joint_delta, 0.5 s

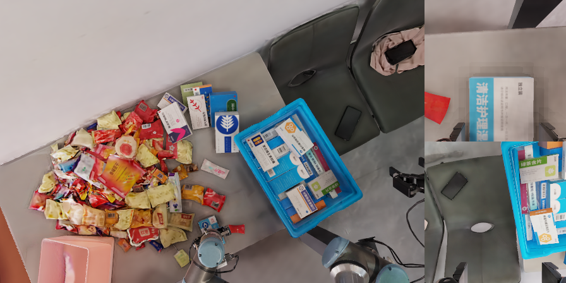R joints 46 -128 110 -94 -69 -40, 374 -349 421, 49 1 -87, -1 100 1, 80. L joints 47 -104 150 -136 -90 -48, 287 218 27, 0 0 -100, -10 100 0, 78. Camera 498 158 1248, 10 -4 -99, -29 -96 1

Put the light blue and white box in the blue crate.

R500500500500500500501 L499520509470500499484
